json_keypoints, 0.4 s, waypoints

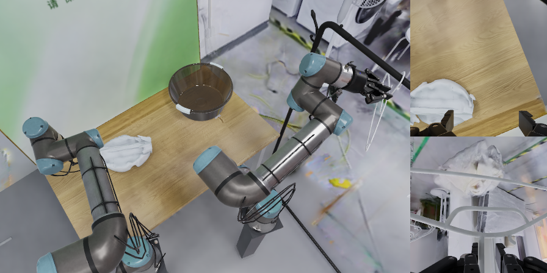R 88 -688 680, -40 -85 -34, 89 -45 6, 27. L 453 449 325, 18 -4 -98, 13 99 -2, 87. Camera -333 123 1467, 50 -18 -84, -35 -94 0
{"right": {"points": [136.1, -586.2, 721.0, 66.9, -677.6, 678.7, 108.4, -698.5, 681.6]}, "left": {"points": [431.5, 454.2, 443.3, 460.0, 502.3, 324.4, 446.0, 396.5, 326.3]}}

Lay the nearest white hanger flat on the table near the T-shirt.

{"right": {"points": [135.0, -587.2, 720.4, 77.3, -684.5, 679.1, 95.4, -693.6, 680.4]}, "left": {"points": [431.2, 454.3, 443.5, 459.8, 502.5, 324.6, 445.8, 396.1, 326.5]}}
